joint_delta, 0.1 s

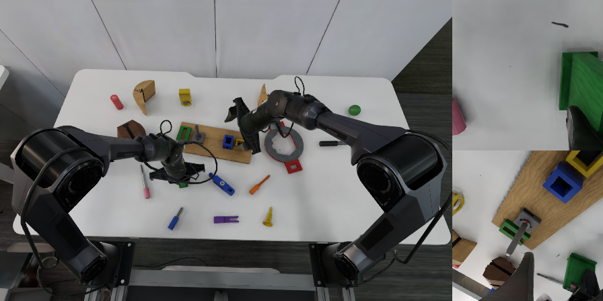R joints 29 108 -72 27 39 75, 347 -33 158, 17 48 -86, -87 -34 -36, 79. L joints -35 110 -49 -1 32 -44, 234 137 41, -2 0 -100, 18 -98 0, 14. Camera -12 3 765, 44 -2 -90, 0 -100 2

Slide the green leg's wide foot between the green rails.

R500500500500500500501 L499466475504558499486
